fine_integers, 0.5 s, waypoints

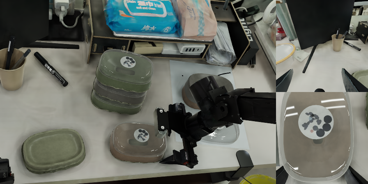R 306 -113 13, 7 50 -86, 99 -13 1, 87. L 244 328 142, 98 12 -13, 12 -99 -4, 88. Camera -105 192 772, 59 -27 -76, -17 -96 21
30557,-11299,1348,-20543,-18119,-5679,8691,24367,32841,14240,-22764,-973,-19994,8780

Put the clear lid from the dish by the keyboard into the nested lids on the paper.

30841,-9937,4530,-20335,-18032,-5940,8779,24368,32831,14263,-22761,-971,-20004,8780
